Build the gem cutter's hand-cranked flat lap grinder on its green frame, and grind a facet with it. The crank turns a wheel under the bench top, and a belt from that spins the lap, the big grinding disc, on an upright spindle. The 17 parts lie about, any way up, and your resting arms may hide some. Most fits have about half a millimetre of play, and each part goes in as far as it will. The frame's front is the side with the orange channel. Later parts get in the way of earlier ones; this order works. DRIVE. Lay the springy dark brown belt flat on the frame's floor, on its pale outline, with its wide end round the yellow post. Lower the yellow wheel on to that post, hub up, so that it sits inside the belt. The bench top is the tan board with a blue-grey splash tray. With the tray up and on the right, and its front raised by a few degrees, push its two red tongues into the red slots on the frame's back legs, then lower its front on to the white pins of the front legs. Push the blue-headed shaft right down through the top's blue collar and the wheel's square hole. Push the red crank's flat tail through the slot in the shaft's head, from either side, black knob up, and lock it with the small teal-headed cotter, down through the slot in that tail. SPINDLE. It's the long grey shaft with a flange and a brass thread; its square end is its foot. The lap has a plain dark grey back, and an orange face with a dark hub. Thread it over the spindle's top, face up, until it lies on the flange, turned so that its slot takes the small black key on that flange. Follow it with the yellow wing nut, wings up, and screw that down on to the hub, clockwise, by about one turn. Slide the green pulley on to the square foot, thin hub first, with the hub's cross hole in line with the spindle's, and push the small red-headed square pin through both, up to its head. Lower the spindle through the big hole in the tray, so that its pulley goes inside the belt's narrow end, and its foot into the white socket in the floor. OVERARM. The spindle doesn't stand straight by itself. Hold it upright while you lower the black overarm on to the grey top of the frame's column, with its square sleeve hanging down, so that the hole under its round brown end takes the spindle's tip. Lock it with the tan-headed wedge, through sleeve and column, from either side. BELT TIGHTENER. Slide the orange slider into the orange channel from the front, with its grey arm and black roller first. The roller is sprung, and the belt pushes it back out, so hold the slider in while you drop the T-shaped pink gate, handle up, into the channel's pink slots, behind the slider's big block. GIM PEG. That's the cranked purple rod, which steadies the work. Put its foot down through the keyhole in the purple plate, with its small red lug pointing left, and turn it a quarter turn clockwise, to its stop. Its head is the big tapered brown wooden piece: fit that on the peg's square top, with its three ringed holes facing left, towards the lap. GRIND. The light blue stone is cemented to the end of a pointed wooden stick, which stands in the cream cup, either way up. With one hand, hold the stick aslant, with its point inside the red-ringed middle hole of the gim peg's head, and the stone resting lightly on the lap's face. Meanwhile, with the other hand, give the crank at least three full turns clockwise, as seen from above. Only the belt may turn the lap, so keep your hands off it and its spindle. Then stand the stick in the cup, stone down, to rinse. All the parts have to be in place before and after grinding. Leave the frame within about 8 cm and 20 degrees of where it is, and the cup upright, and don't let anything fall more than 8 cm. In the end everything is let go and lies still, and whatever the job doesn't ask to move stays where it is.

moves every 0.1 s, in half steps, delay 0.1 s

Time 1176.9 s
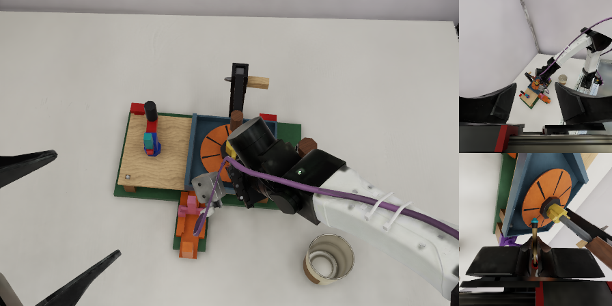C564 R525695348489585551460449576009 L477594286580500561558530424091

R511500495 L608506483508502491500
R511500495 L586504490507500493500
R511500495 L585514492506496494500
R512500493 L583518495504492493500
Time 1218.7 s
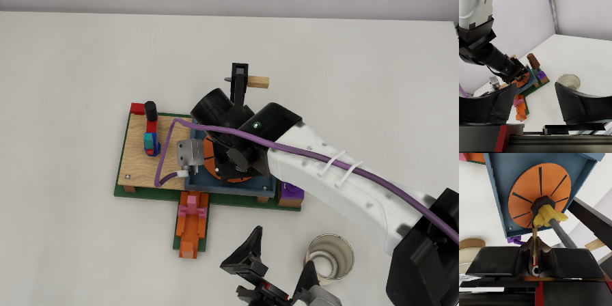C564 R524694349509592537485465592009 L527672299545497589583540460091

R507530486492498494492
R507530486492498494492
R507524486492498494492
R507516486492498494492
R507510486492498494492
R507502486492498494492
R507502486492498494492
R507504486492498494492
R509504487492500494492
R509504487492500494492
R509504487493500493492
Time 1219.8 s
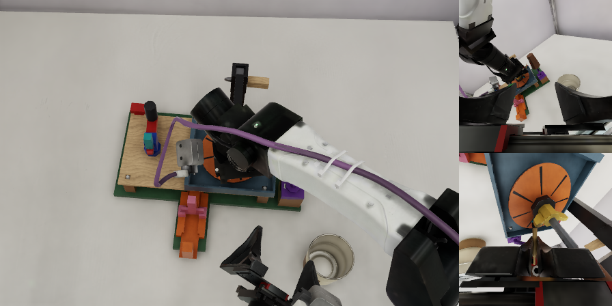C564 R524694349509593536485465593009 L527672299545497589583540460091

R509504487494500494492
R507504490494500494492
R504504493
R503504495
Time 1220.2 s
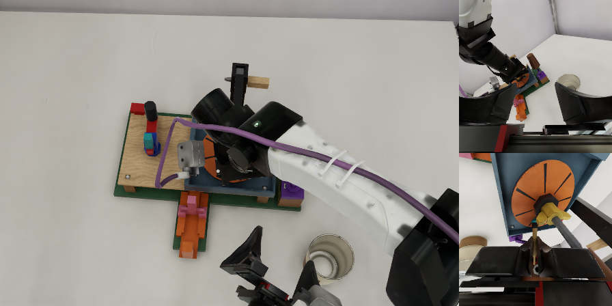C564 R525694348510593534485467593009 L527672299545497589583540460091

R499504497
R499506497
R501506498
R502504501
